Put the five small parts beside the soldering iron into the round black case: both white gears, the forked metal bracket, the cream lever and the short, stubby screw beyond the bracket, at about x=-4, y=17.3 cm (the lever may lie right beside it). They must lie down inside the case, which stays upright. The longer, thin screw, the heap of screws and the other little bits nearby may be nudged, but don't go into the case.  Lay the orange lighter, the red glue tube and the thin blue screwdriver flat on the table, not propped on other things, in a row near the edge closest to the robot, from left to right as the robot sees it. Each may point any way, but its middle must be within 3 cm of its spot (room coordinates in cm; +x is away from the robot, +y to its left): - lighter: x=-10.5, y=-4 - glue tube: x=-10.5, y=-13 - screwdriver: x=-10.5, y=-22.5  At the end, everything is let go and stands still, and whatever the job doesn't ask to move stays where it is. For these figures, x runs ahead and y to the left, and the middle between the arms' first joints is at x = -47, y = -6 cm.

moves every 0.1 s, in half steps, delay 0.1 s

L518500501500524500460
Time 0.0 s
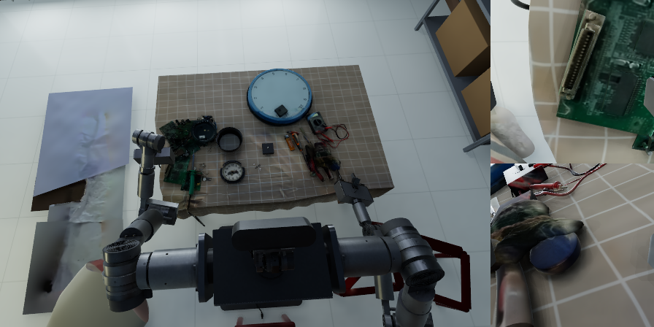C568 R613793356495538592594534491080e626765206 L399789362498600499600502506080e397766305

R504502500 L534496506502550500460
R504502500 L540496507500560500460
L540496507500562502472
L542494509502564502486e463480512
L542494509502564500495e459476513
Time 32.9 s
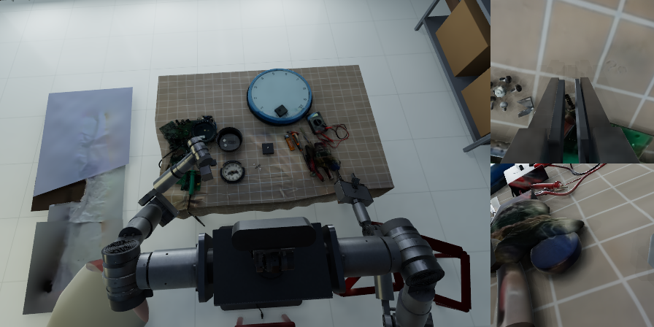C568 R613793356494539592594534491080e626765206 L450795359499600499531499405005e401758316

L543456577
L552472594
L557484604
L557490604
L555488604
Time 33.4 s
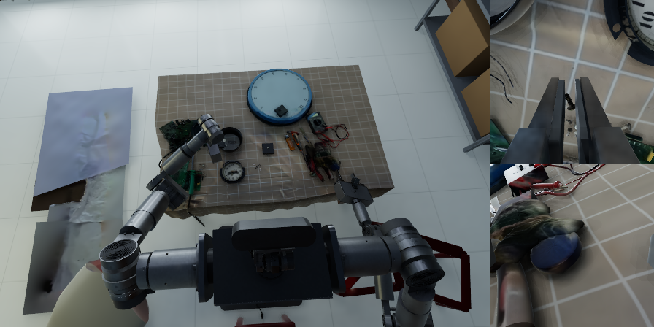C568 R613793356494539592594534491080e626765206 L462788380500600499531499405005e413744329

L555488604
L560488602
L551514583e574400533
L542540567e579408519
L514556537
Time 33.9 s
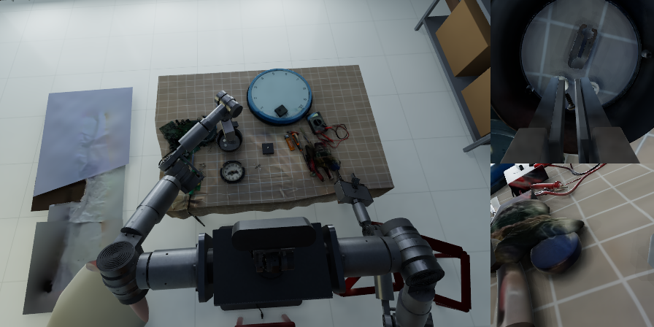C568 R613793356494539592594534491080e626765206 L475791405500600500531500405005e430723339

L508558505
L502550496
L500536496
L500518498
L500506498
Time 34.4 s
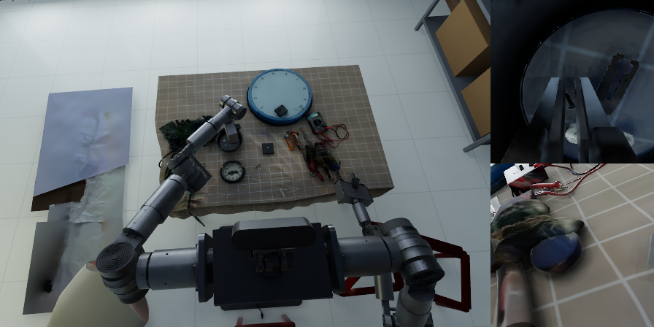C568 R613793356494539592594534491080e626765206 L477802407500600500531500405005e438719339

hold
hold
L500500500500500500514
L500500500500500500510
hold
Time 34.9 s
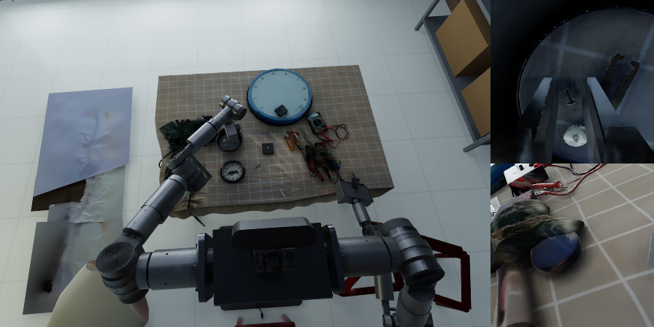C568 R613793356494539592594534491080e626765206 L477803407500600500531500405014e438719339

hold
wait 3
L500474500
L500450500500504500500
L494430494500512498500
L487414485502516500500
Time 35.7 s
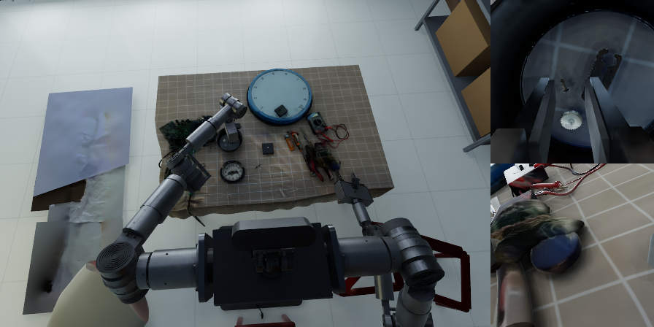C568 R613793356494539592594534491080e626765206 L477796406500600499528499404015e435720339

L463446452502518500500
L447482418500520498500
L434510404500520500500
L436512402500518500500
L436512400500518500500
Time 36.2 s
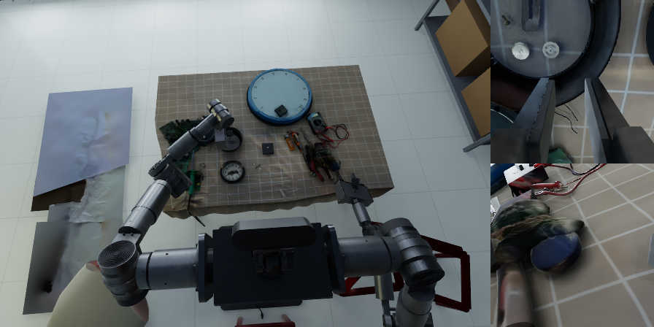C568 R613793356494539592594534491080e626765206 L467785389500600500510500401015e415733335

L436512402500518500500
L436512402500518500500
L436510400500518500500
L447528416498516502500e451556445
L458544433498512502500e466556444
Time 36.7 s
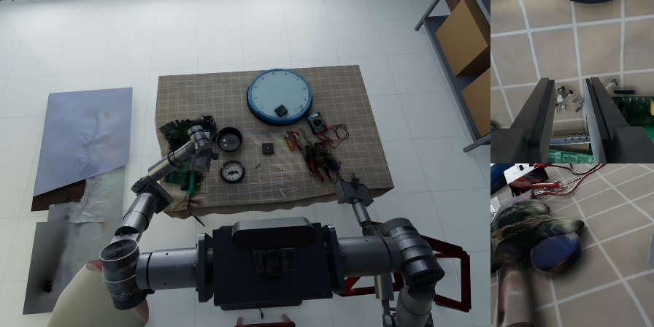C568 R613793356494539592594534491080e626765206 L452788364500600501493501400015e396748324

L481552459
L489554485
L494532496
L496510496e505512490
Le506508494
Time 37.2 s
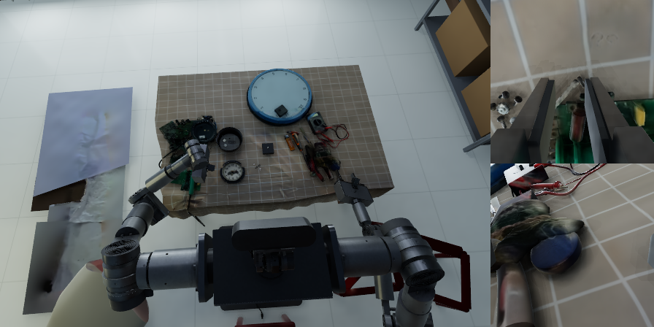C568 R613793356494539592594534491080e626765206 L448798357500600500490500401015e391756316

hold
hold
hold
L502510500500500500485
L504520498500500500485
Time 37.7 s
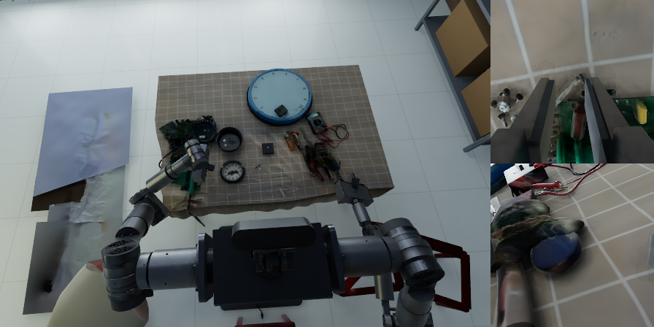C568 R613793356494539592594534491080e626765206 L448798357500600500490500401008e392757315

L502522496
L500522498e511520483
L500518498e515522483
L504512496
L502506498
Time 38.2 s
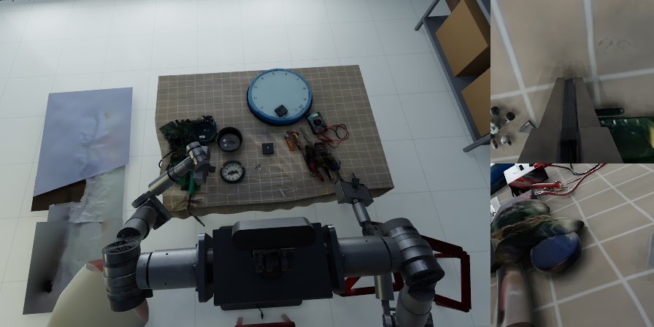C568 R613793356494539592594534491080e626765206 L448803357500600500490500401000e393760312

hold
hold
hold
hold
L500502500
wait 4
L508502497
L518500493
L525500492
L525500492
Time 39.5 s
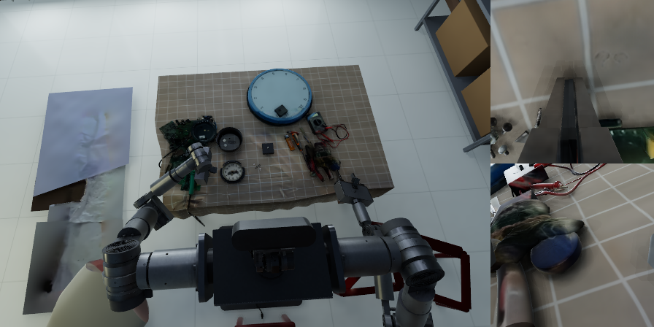C568 R613793356494539592594534491080e626765206 L451803356500600500490500401000e395761312

L525502492e533518490
L523502491e535520486
L521502491
L508502497
hold
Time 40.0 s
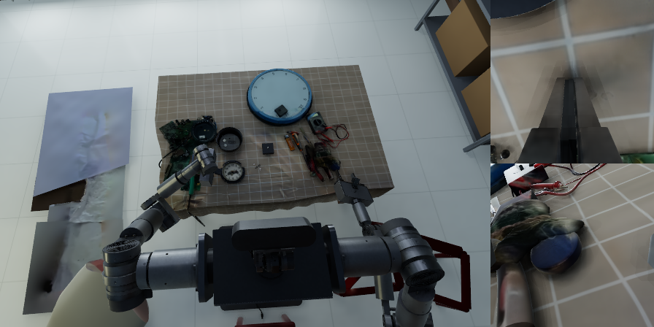C568 R613793356494539592594534491080e626765206 L455803354499600500490500401000e401764311

L500488500
L500476500
L498480502500516500514
L496488504502532498514e494494506
L490492505502536500506e490496503
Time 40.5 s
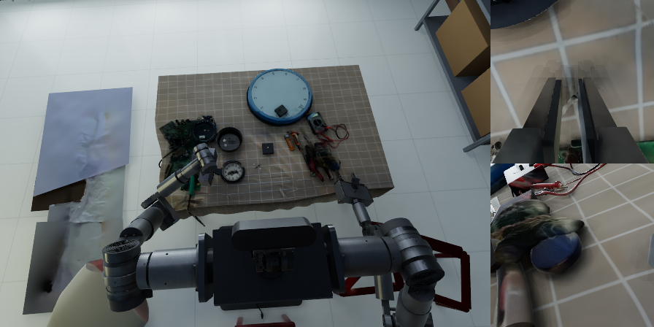C568 R613793356494539592594534491080e626765206 L456801354500600499481499402011e401762312

L492492503500534500500
L492492503500534500500
L490492505500536500500
L490494505500536502500
L488494505502534502500e494496504
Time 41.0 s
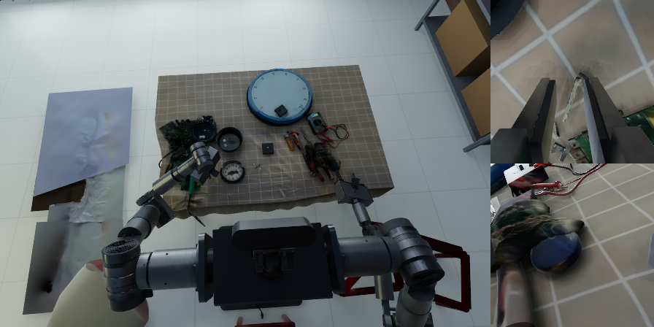C568 R613793356494539592594534491080e626765206 L454799355501600499448500414014e397760314

L490494505502536500500e496500500
L496494504500534498500
L496496502500518500500
L494500502
hold
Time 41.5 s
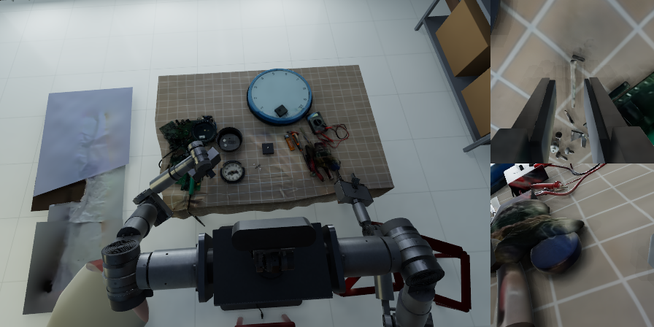C568 R613793356494539592594534491080e626765206 L452798355500600500428500431014e395758315

L500504500
L500500500
L500500500
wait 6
L494514504
L488528507
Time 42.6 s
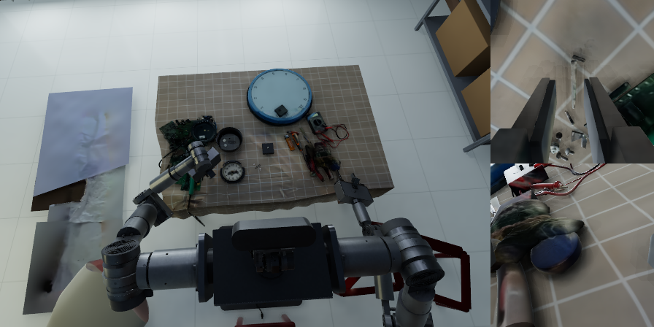C568 R613793356494539592594534491080e626765206 L452798356501600500428500431014e395758315

L488526503
L494518500e509518485
L498512500e515518485
L504512498
L502510498
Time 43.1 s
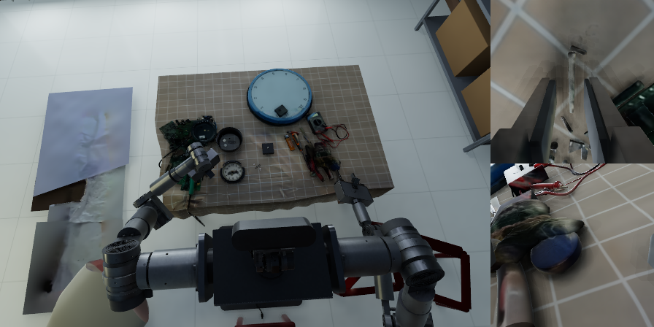C568 R613793356494539592594534491080e626765206 L450803357500600500428500431014e394761312

L500508498
L500504500
Le508508495
Le508508495
hold
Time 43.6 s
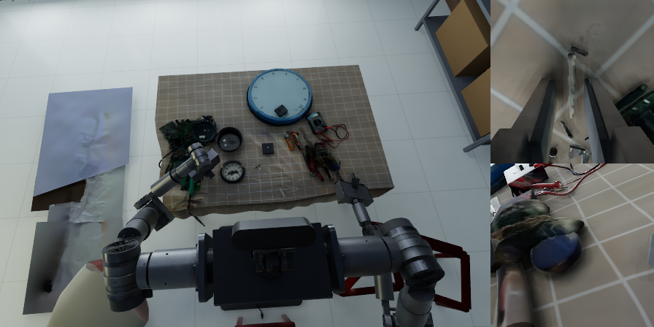C568 R613793356494539592594534491080e626765206 L450804357500600500428500431014e395762311

hold
hold
L500502500
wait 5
L498502500500500500486
L498502498500500500486
L498498498
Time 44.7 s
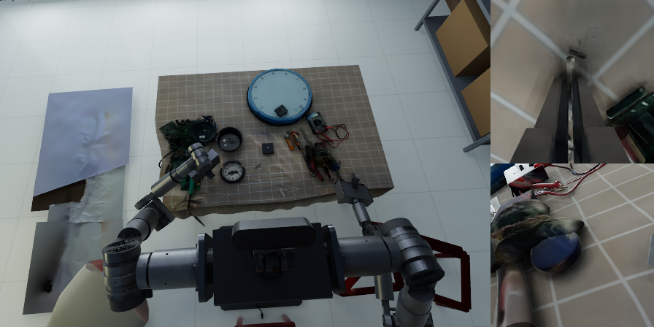C568 R613793356494539592594534491080e626765206 L450804357500600500428500431002e396762311

L498496498
hold
L500486500
L500474500
L500470502
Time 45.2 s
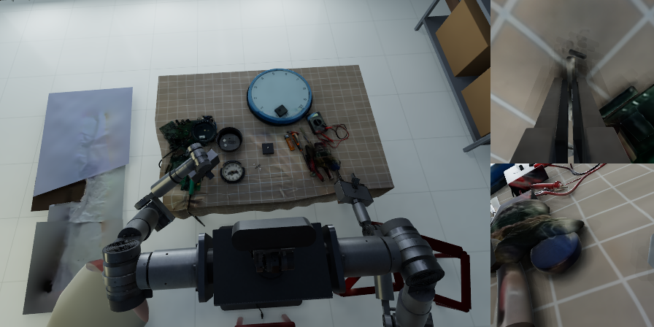C568 R613793356494539592594534491080e626765206 L450803356500600499428500431002e396762311

L502470502
L502482502
L500494502
hold
hold
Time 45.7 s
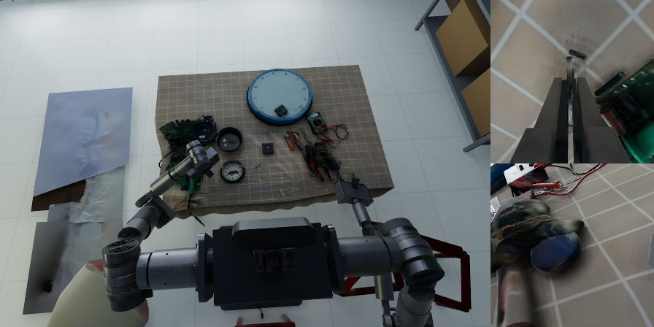C568 R613793356494539592594534491080e626765206 L450798356500600500428500431002e397760314

L504472504500494500499
L505446508500486500499
L537448546500480498499
L561460580500474498499
L574474595500474500499
L578486599500476500499
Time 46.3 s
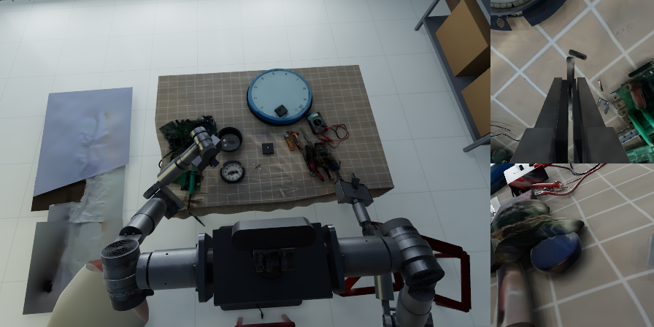C568 R613793356494539592594534491080e626765206 L457789367500600499441499419002e407753322

L578488599500474500499
L576488597500474500499e571412555
L569512587500478500499e559420544
L553534578502482502499
L530556538500490502499
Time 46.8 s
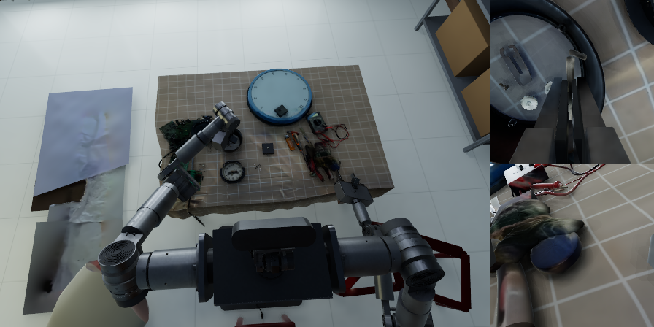C568 R613793356494539592594534491080e626765206 L476790392501600499461500408002e425736334

L512568507
L500554500e492506497
L498540496e488502501
L492520501
L496506500
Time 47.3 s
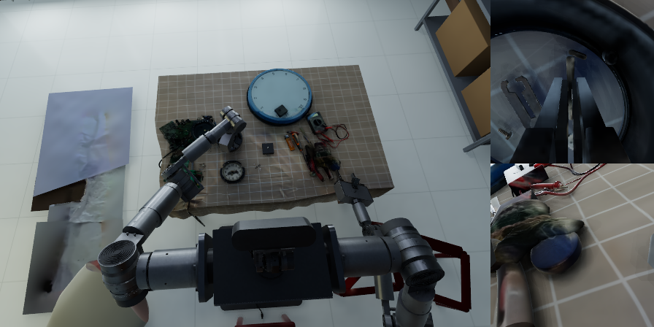C568 R613793356494539592594534491080e626765206 L479803395500600499464499407002e429734334

hold
hold
L500502500500500500514
L500502500500500500514
L500500500500500500505
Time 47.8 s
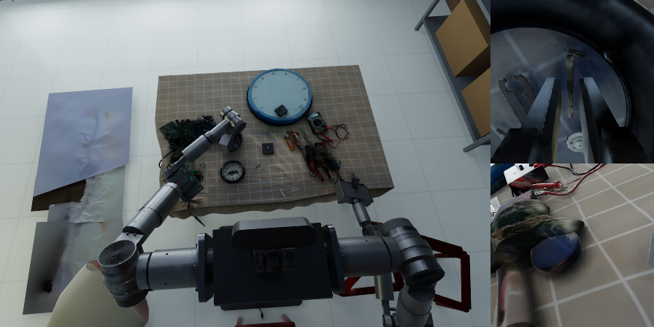C568 R613793356494539592594534491080e626765206 L479803395500600499464499407012e428734334

hold
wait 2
L500472500500498500500
L500446500500494500500
L488420497502480500500
L475406490502468500500
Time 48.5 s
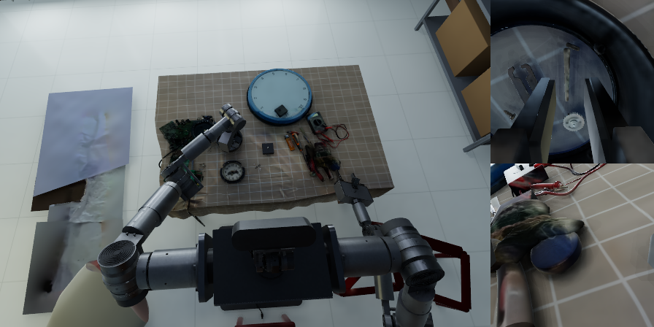C568 R613793356494539592594534491080e626765206 L478796394500600499469499405015e427733335

L440432474502466498500
L409462458500466498500e405534488
L387484449500466500500e395542477
L383484450502466502500
L391488451500468500500
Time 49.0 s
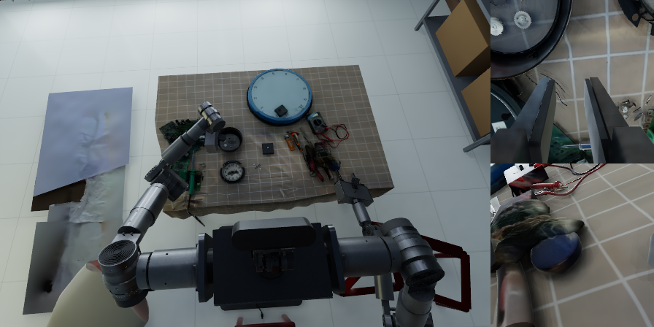C568 R613793356494539592594534491080e626765206 L458782385500600500500500400015e410738333

L393486451500468500500
L416490461500474500500
L440494472500482500500
L469496486500490500500
L490500495
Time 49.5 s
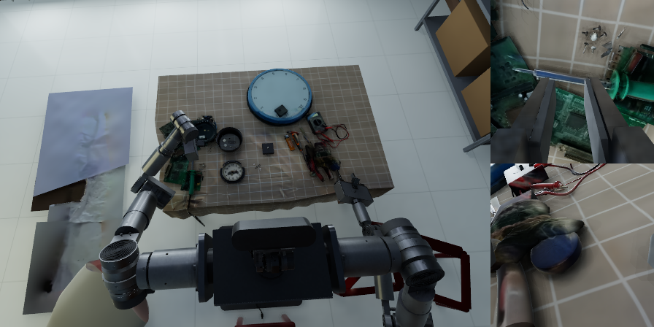C568 R613793356494539592594534491080e626765206 L437778375500600500523500403015e396746325

hold
hold
hold
R483492517488494495460
R466482534479488491460
R448454565471484488473
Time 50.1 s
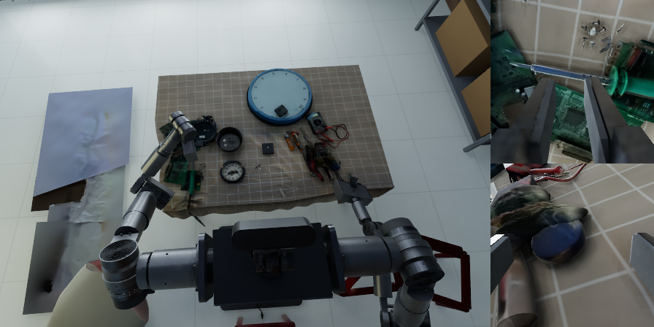C568 R610794357492546588595531492053e624769214 L437778374500600500524500403015e395746325

R433446580461478483489
R420434595461476481495e458578814
R411434598459474481500e452528838
R401442598459472481500e444476813
R398452592459472481500
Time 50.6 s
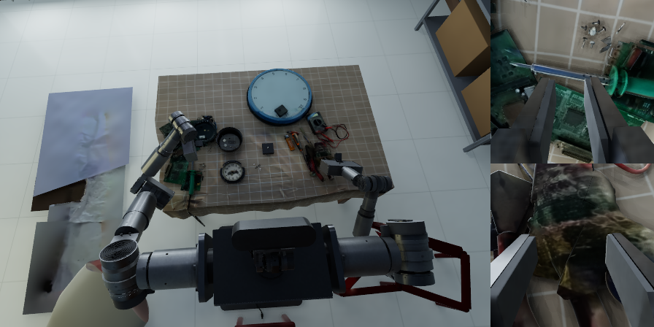C568 R592788373488580559599513502035e613783273 L437778374500600500524500403015e395746325

R393472575457472481500
R391482567459472483500
R390496559455474483500
R390502555455474481500
R405518542465478486500
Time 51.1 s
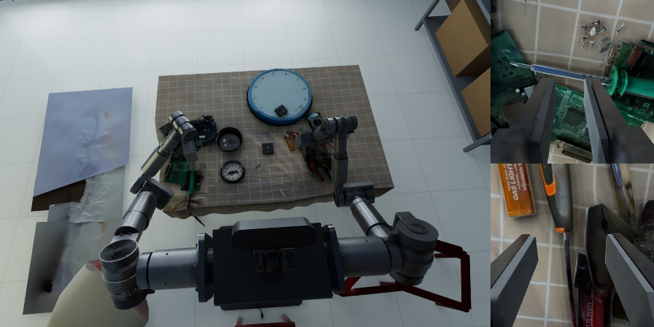C568 R566787390494598516597502523035e596764320 L437778374500600500524500403015e395746325

R424532533473484490500
R451540519486492495500
R469540512
R488528501
R498508498
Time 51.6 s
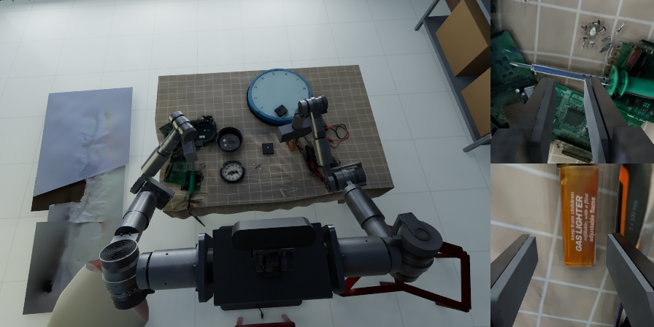C568 R552795396500600501595500532035e585751331 L437778374500600500524500403015e395746325

R500500500
hold
R508512493500498500495
R517524487500498500495
R515532491
R508534497
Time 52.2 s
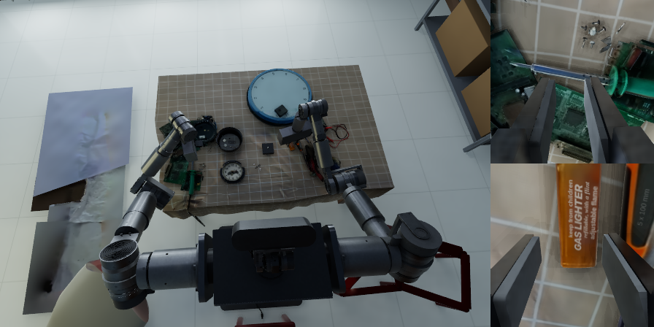C568 R554799395500600501594500533031e586754329 L437778374500600500524500403015e395746325

R502526498
R502520498
R502510498
R500504498
hold
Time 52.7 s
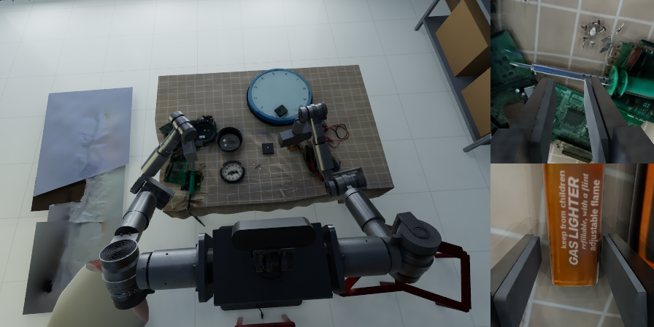C568 R554804394500600501594500533031e587756327 L437778374500600500524500403015e395746325

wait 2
R500502500
R500504500
R500504500
R500504500
R500506500
R500504500
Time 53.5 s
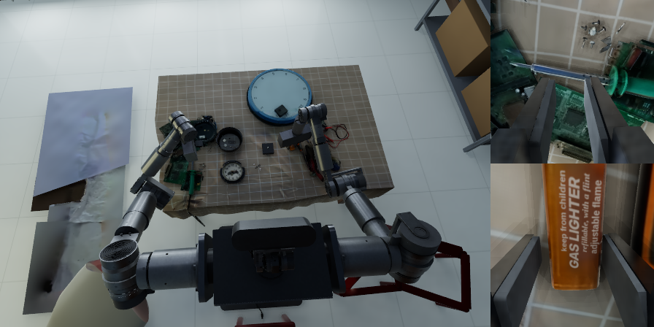C568 R554805395500600501594500533031e587756327 L437778374500600500524500403015e395746325

R500504500
R500506500
R500504500
R500500500
hold
R500498500
R500496500
R502498500
R502500500500500500469
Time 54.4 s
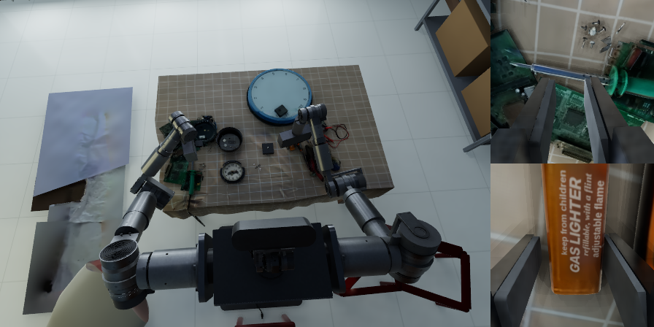C568 R554805395500600501594500533031e587756327 L437778374500600500524500403015e395746325

R500500500500500500469
R500500500500500500477
R500500500500500500477
R500500500500500500477
R500484500
R500468500
R500464502
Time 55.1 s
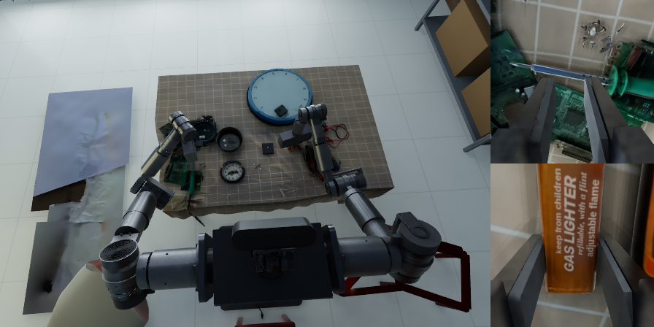C568 R555804394500600500594500533024e587756327 L437778374500600500524500403015e395746325

R500464502
R500478502
R498494502
hold
hold
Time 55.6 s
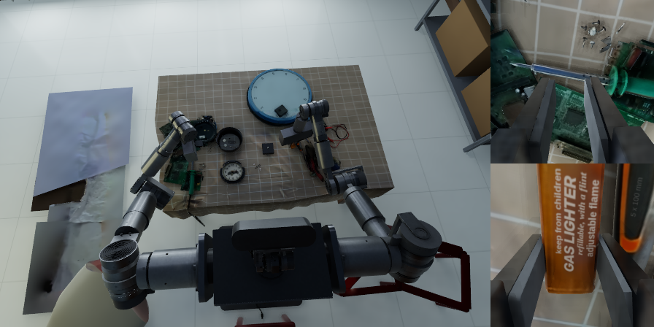C568 R555798394500600500594500533024e586754329 L437778374500600500524500403015e395746325

hold
R493478492500504500490
R485456483500506500490
R455466457502508500490
R430484429502510500490
R419494415500508500490
R418498410500510500490
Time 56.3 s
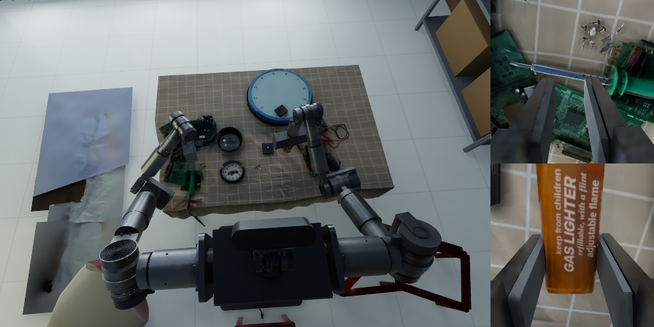C568 R545791383500600501597499525024e580755325 L437778374500600500524500403015e395746325

R417498412500510502490e461518457
R416498410498508502490e464514462
R421498413500508500490
R418498410500508500490
R416498408500508500490
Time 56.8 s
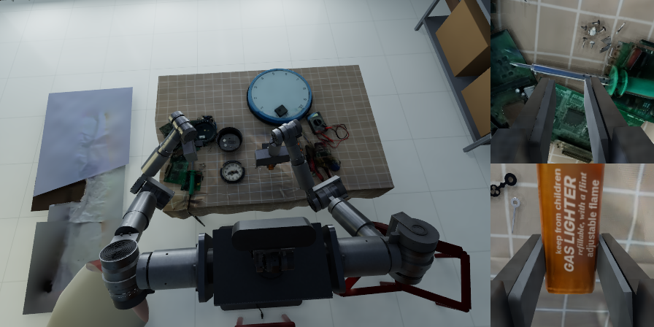C568 R524790361500600501599500515024e569759313 L437778374500600500524500403015e395746325

R418496410500508500490e462500463
R423512417498508502490e489504483
R435532428500506500490
R468550462
R491562487
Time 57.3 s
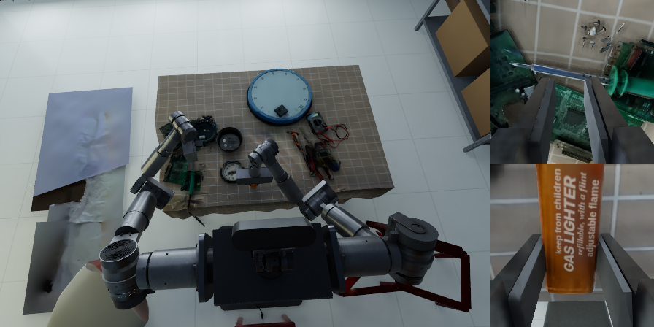C568 R505794341499600501600501507024e562761305 L437778374500600500524500403015e395746325

R502552496e530516508
R504538496e531510518
R508518507
R504506502
hold
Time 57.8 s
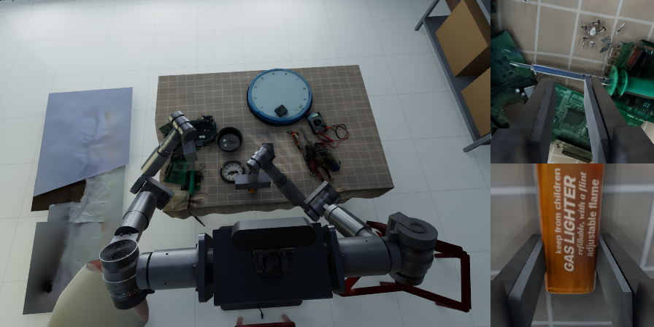C568 R505804339500600500600500508024e566764305 L437778374500600500524500403015e395746325

hold
R500500500500500500514
R500500500500500500511
R500500500500500500505
hold
hold
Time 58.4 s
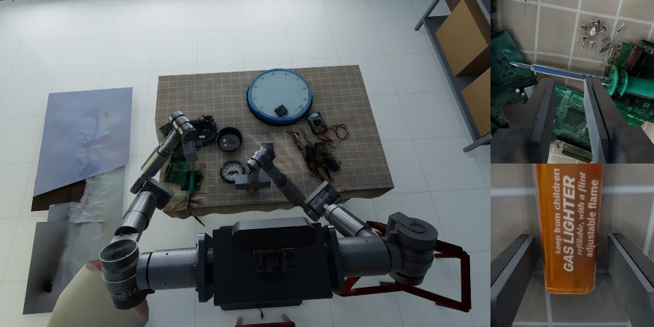C568 R505804339500600500600500508036e566764305 L437778374500600500524500403015e395746325

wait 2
R500470500500496500500
R500440500500490500500
R510426527502468500489
R525424550502452500489e526452588
R549454585502452500500e556458596
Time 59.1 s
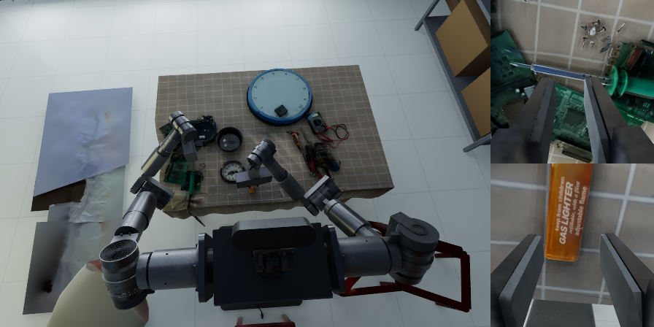C568 R506793341500600499597501525027e567759312 L437778374500600500524500403015e395746325

R571488613504454498500
R577500615502456498500
R575502615500456500500
R577502615500456500500
R577500613502456498500
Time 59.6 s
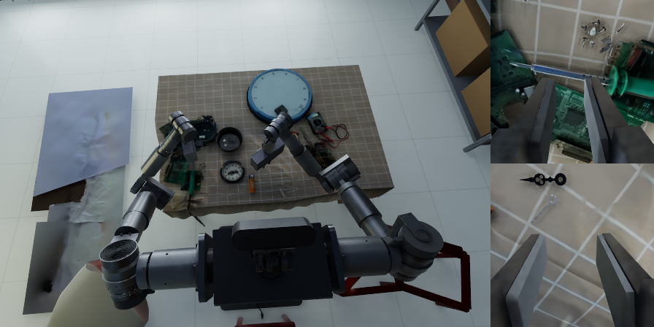C568 R522790367499600499575501566025e582750332 L437778374500600500524500403015e395746325

R575500611502456498500
R575500611500456498500
R575500611500456498500e524460532
R573498609502458500500e512460527
R566502602500456502500
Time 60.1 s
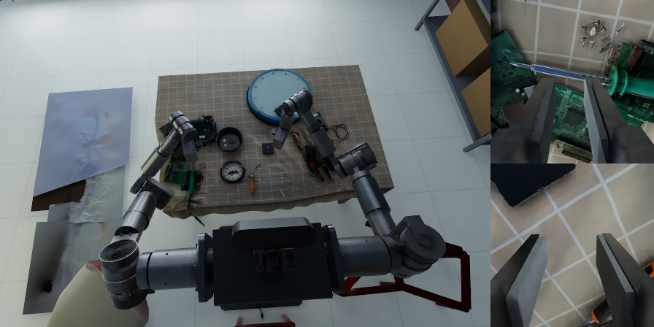C568 R541791396501600500538499592025e593739343 L437778374500600500524500403015e395746325

R568504603500456500500
R546520569498474500500
R507540522496490504500
R501526508
R502506500
